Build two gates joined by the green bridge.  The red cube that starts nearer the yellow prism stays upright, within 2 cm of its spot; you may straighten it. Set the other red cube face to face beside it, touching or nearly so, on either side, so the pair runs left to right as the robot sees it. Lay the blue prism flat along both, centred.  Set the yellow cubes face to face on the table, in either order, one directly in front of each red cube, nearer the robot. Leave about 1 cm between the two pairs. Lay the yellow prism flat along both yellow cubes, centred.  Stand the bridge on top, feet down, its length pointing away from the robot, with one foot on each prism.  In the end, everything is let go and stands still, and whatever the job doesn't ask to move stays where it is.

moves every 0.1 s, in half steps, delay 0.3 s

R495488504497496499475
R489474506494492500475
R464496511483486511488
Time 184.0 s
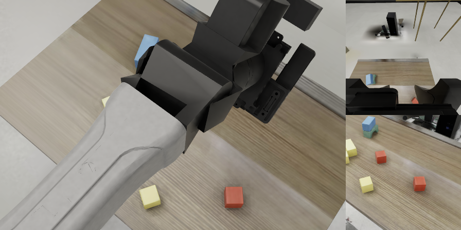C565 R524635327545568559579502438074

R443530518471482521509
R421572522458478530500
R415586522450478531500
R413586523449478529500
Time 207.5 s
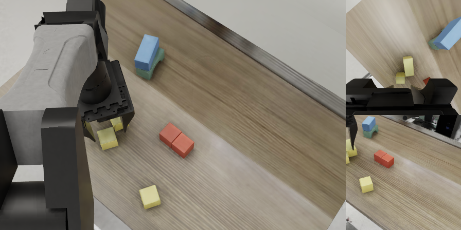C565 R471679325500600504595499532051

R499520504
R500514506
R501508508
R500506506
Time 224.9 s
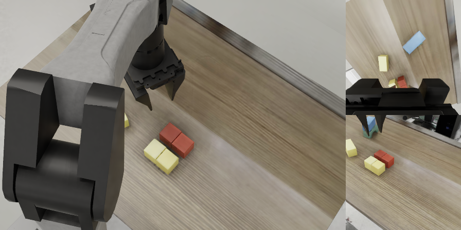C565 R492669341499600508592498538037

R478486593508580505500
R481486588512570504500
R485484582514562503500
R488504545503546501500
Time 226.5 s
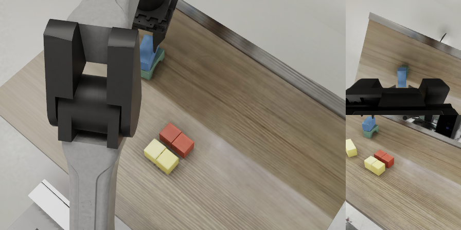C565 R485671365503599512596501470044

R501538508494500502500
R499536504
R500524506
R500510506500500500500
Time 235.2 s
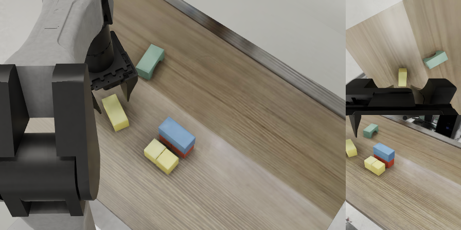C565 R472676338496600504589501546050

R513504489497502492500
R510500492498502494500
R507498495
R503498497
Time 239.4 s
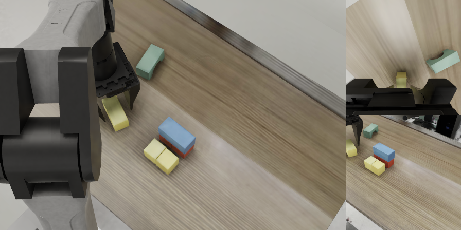C565 R472685338500600498590501544050

R499498504
R499498504
R499498504
R499498504
R499498504
R499498504
R499496504
R499496504
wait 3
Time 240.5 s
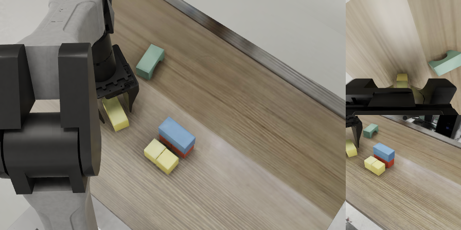C565 R472685338500600498590501544050

hold
R502500499500500500460
R502500499500500500460
R500500500500500500465
R502500499500500500476
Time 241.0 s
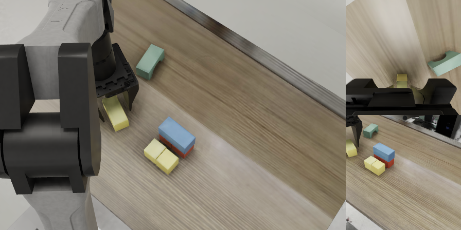C565 R472685338500600499590501544035

R501476497506500500476
R501452497511500500476
R518418504516496498490
R536386512525492497490
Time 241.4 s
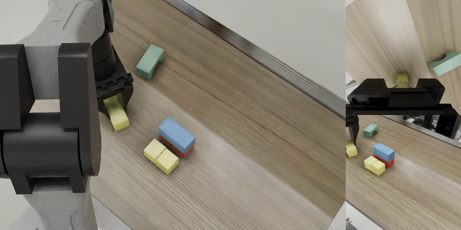C565 R472685338500600499590501544025

R557394475522478496490
R576418428514468493490
R591444399510458488490
R594466396510450486490
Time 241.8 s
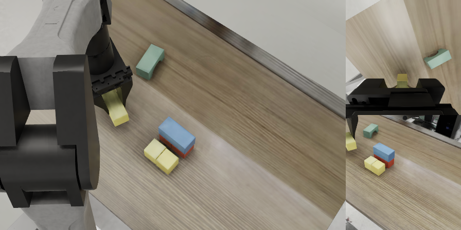C565 R474674339500600506588498547025

R587472416512446487490
R577474432517446489490
R544504452504458494490
R517534464490472495490
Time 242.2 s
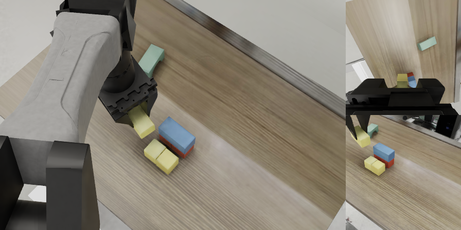C565 R488665324502599513578491562025

R500540477487482498490
R501530478489492500490
R499516485494494500490
R500512487496496499490
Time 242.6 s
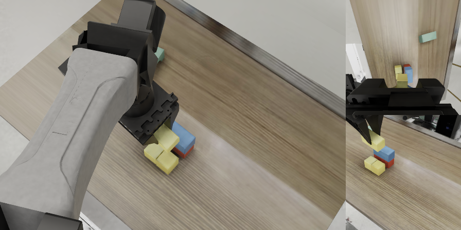C565 R493666319503599514568488573025

R500512487496496499490
R500512487
R500510487
R499506492
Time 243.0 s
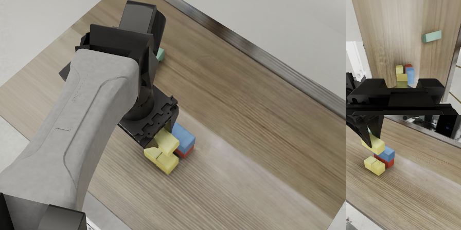C565 R493667318503599513566488574025

R501502496
hold
hold
hold
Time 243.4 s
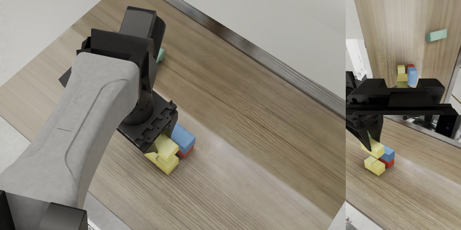C565 R493668317502599511565490575025

hold
R500504500498500501490
R500510500494500502490
R499522503491500503490
R499536503486500503490
R499540503484500504490
R500540500484500504490
R500534500486500503490
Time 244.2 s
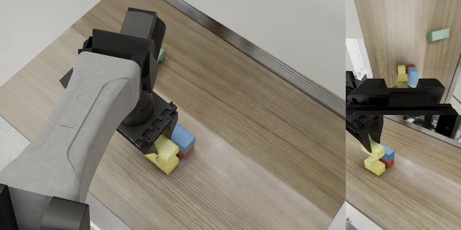C565 R493671317502600508565493575025

R500530500489500504490
R500522500491500503490
R500518500492500503490
R500512500
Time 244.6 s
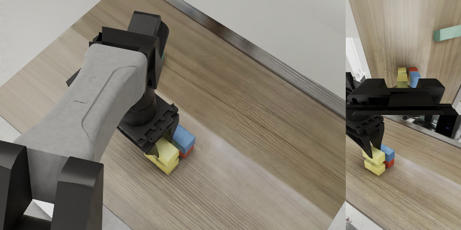C565 R493676317500600502565498576025

R501508502
R501508502
R500508500
R500508500
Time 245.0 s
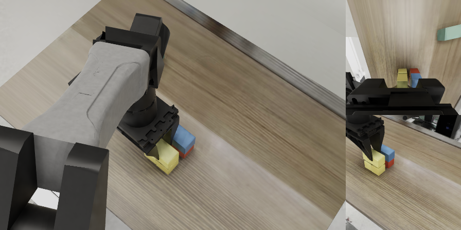C565 R493677317500600500565500576025

R501504502
hold
hold
hold
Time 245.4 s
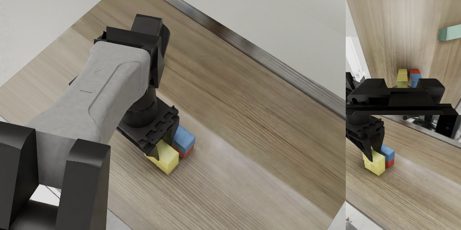C565 R493678317500600498565501576025

R499500503500502500514
R499498503500500500513
R498480501506502500512
R500460500514502497500
R500452500518502496500
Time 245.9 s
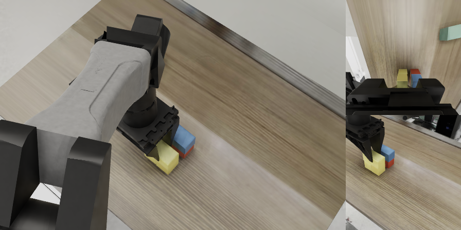C565 R493678317500600498565502576040

R501446502519500495500
R499440528520512497500
R501432557520526497500
R496454582513548500500
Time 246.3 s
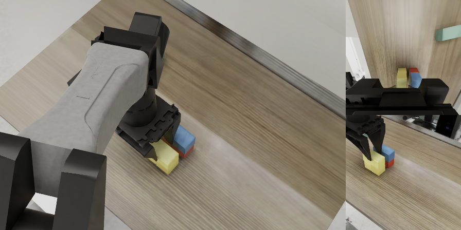C565 R494674317501600503565497576036

R487492583498564505500
R476518575488576509500
R475512573492584507500
R476498581499588504500
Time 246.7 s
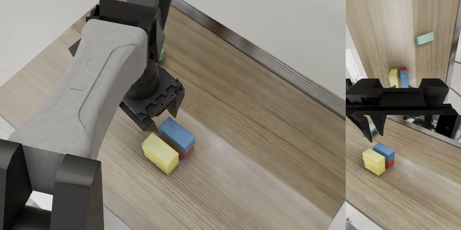C565 R494667329502600510577492563036

R477494585503590503500
R469500586501592508500
R460504584500590511500
R460508584500590511500
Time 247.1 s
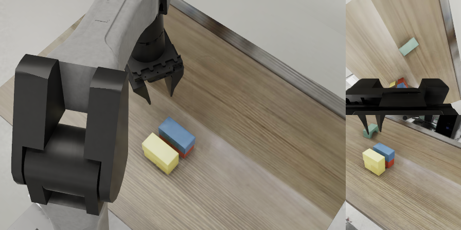C565 R492670343501600504596498528036

R462508584502588510500
R467502580505578509500
R471498574507568508500
R478516540499552503500
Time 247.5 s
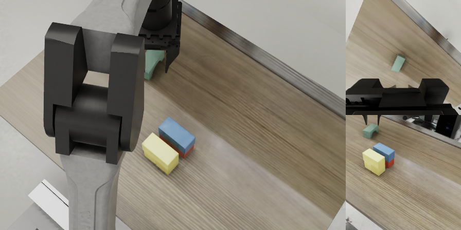C565 R489673358500600504599501485036

R485540505487538500500
R488536490487524500500
R490524491489514500500
R490508491493508498500
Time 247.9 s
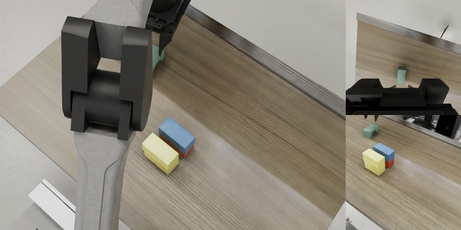C565 R488675366499600505591503458036

R493506492495504498500
R493506492
R493506492
R493506492
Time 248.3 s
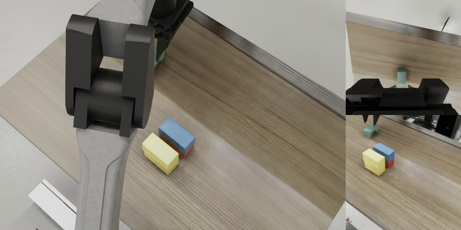C565 R487677365499600503588503453036

R495506491
R497506492
R500504494
hold
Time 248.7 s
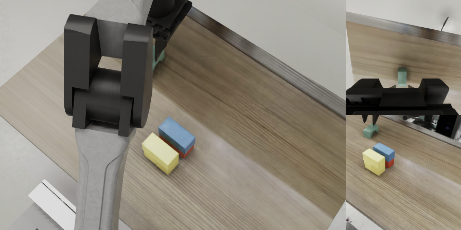C565 R486678365500600503588501453036

hold
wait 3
R502508506501500502514
R503516509503500501514
R503528509500500500506
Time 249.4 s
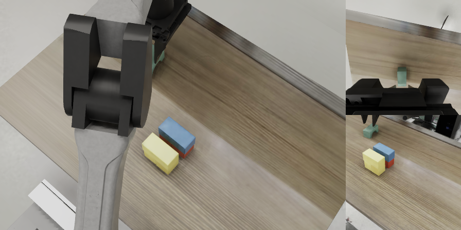C565 R486678365500600501588501453036

R503534509498500501500
R503534509
R503532509498500501500
R503520509
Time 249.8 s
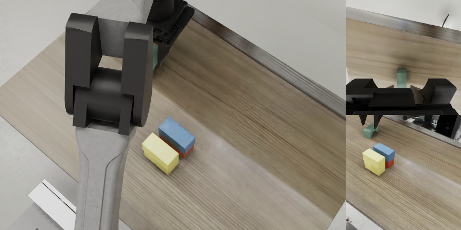C565 R486681364499600499588500453050

R504512511
R503502514
R503498514506500500500
R505498513506500500500
